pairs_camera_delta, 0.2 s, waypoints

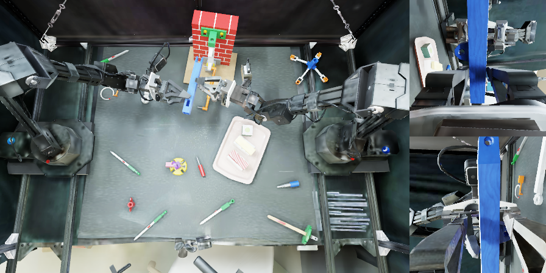R -17 -164 754, -89 -44 14, 7 17 98, 37. L -51 -119 754, 98 20 -8, -4 -18 -98, 22. Camera 877, 1 -23 -97

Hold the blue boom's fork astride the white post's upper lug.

R: position x=+34 y=+18 z=-5 rotation rx=-0.3 ry=-0.2 rz=-0.1 grip=+2 | L: rotation rx=+0.0 ry=+0.1 rz=-0.1 grip=-22
